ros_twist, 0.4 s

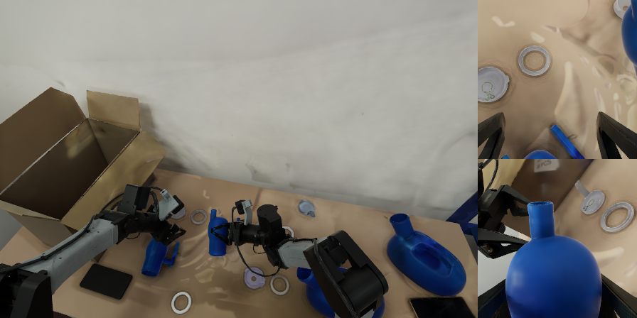R 353 11 117, 28 92 -26, 53 -38 -76, 66. L 373 159 119, 40 -48 -78, -73 -68 4, 80. Camera -42 -52 864, 69 0 -73, 0 -100 0

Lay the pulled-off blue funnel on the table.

right_twist: {linear: {x: 0.116, y: 0.060, z: 0.003}, angular: {x: 0.38, y: 0.14, z: -0.84}}
right_gripper: {position: 0.025}
left_twist: {linear: {x: -0.014, y: -0.035, z: 0.030}, angular: {x: -0.12, y: -0.35, z: -0.17}}
left_gripper: {position: 0.081}
